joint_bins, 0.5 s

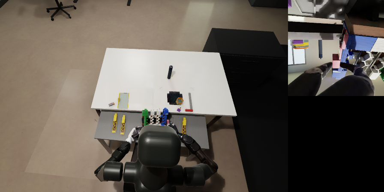R joints -17 -36 39 2 -144 12 -29, 437 -131 47, 96 23 -18, -24 97 -1, 14, tips -10 90 171, -11 127 185, -17 88 124, -37 96 123, -56 103 119. L joints -3 24 -37 -2 -46 1 15, 372 81 7, 35 -91 23, 86 22 -45, 21, tips -10 98 165, -12 147 168, 6 108 114, 22 106 114, 43 109 112. Camera -90 49 1281, 53 3 -85, 6 -100 1

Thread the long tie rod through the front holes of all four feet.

131 131 130 131 124 133 128 0 128 128 128 128 128 128 128 128 128 128 128 128 128 128 128 128 128 128 128 128 128 128 0 128 128 128 128 128 128 128 128 128 128 128 128 128 128 128
